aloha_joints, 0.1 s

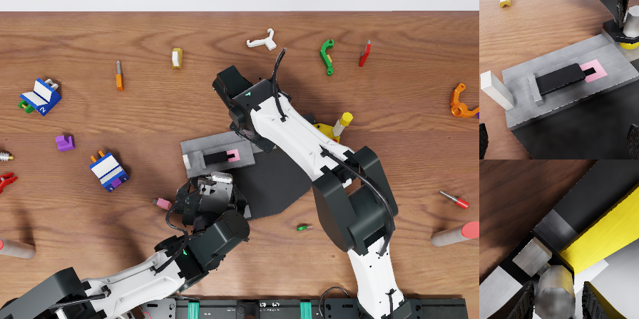R joints 35 128 102 -59 13 68, 393 -25 53, 20 -13 -97, -55 -83 0, 33. L joints -55 79 21 13 -44 -25, 262 81 77, 86 -2 -51, -12 -98 -16, 94. Camera 41 24 908, 32 0 -95, 0 -100 0
[-0.957, 1.387, 0.364, 0.229, -0.759, -0.438, 0.99, 0.609, 2.229, 1.781, -1.024, 0.218, 1.180, 0.35]

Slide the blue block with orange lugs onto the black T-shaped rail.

[-0.795, 1.308, 0.526, -0.088, -0.675, -0.521, 1.00, 0.609, 2.243, 1.817, -1.047, 0.234, 1.186, 0.36]
